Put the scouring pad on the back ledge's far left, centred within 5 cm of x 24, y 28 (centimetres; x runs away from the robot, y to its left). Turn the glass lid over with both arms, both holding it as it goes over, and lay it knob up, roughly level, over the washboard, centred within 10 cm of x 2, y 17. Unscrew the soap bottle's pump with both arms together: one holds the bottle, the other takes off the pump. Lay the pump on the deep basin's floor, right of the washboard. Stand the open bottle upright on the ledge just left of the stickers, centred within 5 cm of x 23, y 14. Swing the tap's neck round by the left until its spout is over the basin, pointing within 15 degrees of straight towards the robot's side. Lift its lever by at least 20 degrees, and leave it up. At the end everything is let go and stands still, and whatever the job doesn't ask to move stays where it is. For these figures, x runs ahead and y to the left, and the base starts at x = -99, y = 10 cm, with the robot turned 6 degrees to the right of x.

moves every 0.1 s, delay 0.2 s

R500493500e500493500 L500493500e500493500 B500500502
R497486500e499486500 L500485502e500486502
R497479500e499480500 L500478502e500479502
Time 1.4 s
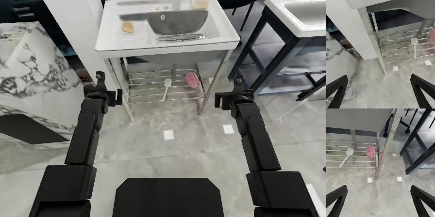C559 R573634349507553584599485502099e582609231 L439632351492554584599516500099e433608234

R498474500e499474500 L500472501e500474501
R498469500e499469500 L500468501e500469501
R499465500e499466500 L500464502e500465501
R498462500e499462500 L501459502e500461502
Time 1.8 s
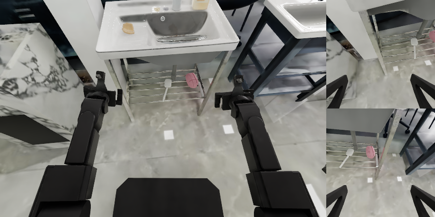C559 R573633349507553584599485502099e582609231 L439632351492554584599516500099e433608234

R498458501e499458500 L502456503e501458501
R498458501e499454500 L500456503e501454501
R499458501e498450500 L500457502e501450500
R499458502e497446500 L499456502e501446500
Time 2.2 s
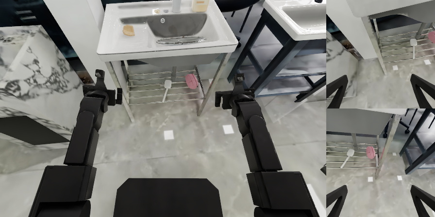C559 R572628348508554584599486500099e578606231 L438627353493555583599516498099e429606236

R499458502e496443500 L500456503e503442500
R499457502e496439499 L500456503e504439500
R499456502e495435499 L500455503e506435500
R498463503e493439499 L499460504e507439499
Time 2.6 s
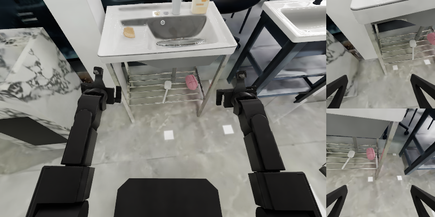C560 R573626354506555584599486503099e584607237 L439625354490555583599516501099e433606238

R498470503e492442498 L500467505e508442499
R499470501e491438498 L499466504e508438499
R498473501e491441498 L499469503e508441500
R498468501e491437498 L499465504e508437499
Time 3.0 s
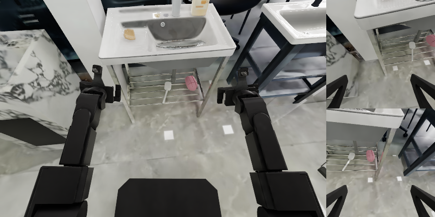C560 R575626347505554584599486503099e587609231 L441625348490554583599516501099e434608231

R498472501e491440498 L499469503e508440499
R498468501e491436497 L500464504e508436499
R499471501e491439498 L499468504e508439499
R498474501e491442497 L500470504e508442499
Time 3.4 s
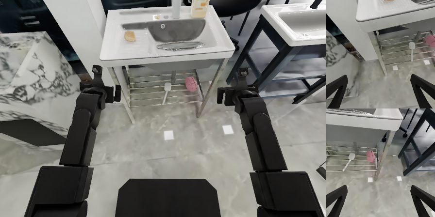C559 R567623353506554584599486502099e579606236 L434622354491555583599516501099e426606237

R499470501e491438498 L499466504e508438499
R499473501e491441498 L499469503e508441499
R499469501e491437498 L499465504e508437499
R499472501e491440498 L499469503e508440499
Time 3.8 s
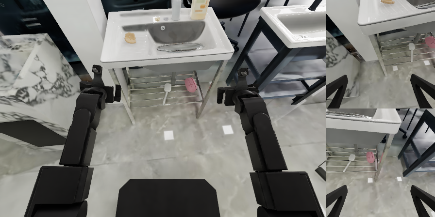C560 R577619345507554584599486500099e586603228 L443619349492554584599516499099e433602232

R499473501e491441498 L499469504e508441499
R499476501e491444497 L499473504e508444499
R499479501e491447498 L499476503e508447499
R499482500e491450498 L498479502e508450499
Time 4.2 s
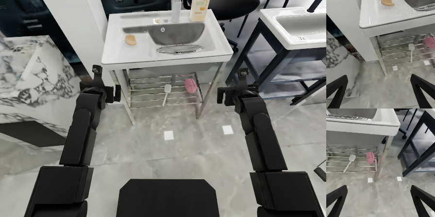C559 R575623347508553584599486500099e583607230 L441623351493554584599516498099e431606235

R499483499e491453497 L499482502e508453499
R499483499e492456498 L500483501e508456499
R499484499e493459498 L499482501e507459500
R499484499e493462498 L500481501e507462499
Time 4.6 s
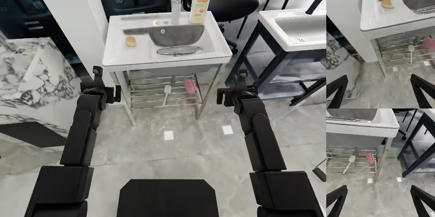C559 R570625348507553584599485501099e579606231 L435624350492554584599516499099e427605233

R498484499e493465498 L500482501e507465499
R499483500e494467499 L501483501e507468499
R500483500e496470499 L502483501e506470500
R500483500e497473499 L501483500e504473500
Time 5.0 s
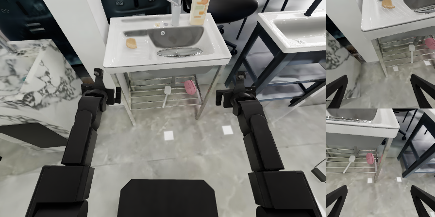C559 R572626352506553584599485502099e582605235 L438625354491554584599516500099e431604237

R500483500e497475499 L500482500e503475500
R500484500e498478499 L500483500e502478500
R500484500e499481499 L500484500e501481500
R500485500e500484499 L500486500e501484500
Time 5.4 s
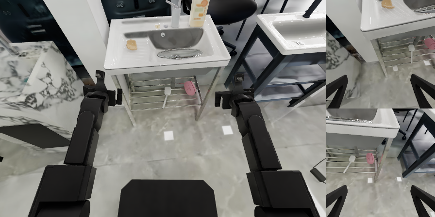C559 R570628346506554584599485502099e579605229 L436627348491554584599516500099e430604231

R500488500e500487499 L500489500e501487500
R500491500e500490499 L500492500e501490500
R500494500 L501495500
R500497500 L501497501
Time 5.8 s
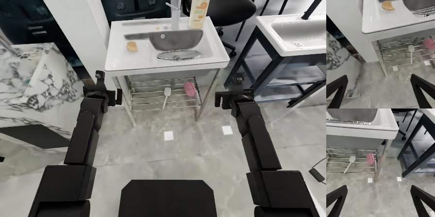C560 R573628350507554584599485500099e581605233 L439627354492554584599516499099e432604237

L501498501
L501497501
L501498501
L501498501
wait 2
R499487483496493500481 L509497482497500498489
R499475465492486500481 L517495463494500495489
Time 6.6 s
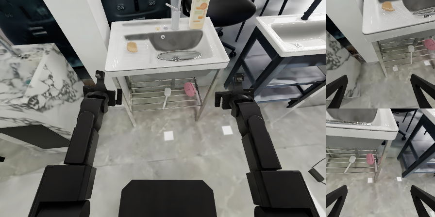C559 R571629346507554584599485501099e580605228 L437627349492554584599516499099e431605231

R507462458493484498490 L524491451495500493495
R512457460494484498500 L524493448495499493500
R506456462494484499500 L523489453496499493500
R505460461494484498500 L522488455496500493500
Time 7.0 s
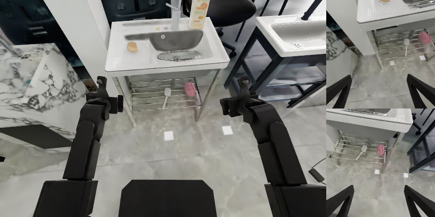C559 R569622332489565575597490522079e590602220 L443627336494562578599511499087e433606222

R505462461494484498500 L519490460496500494500
R506463460493484498500 L517492465496500494500
R506466465494486498500 L514493476498500495500
R506470470495487497500 L510494483499500497500
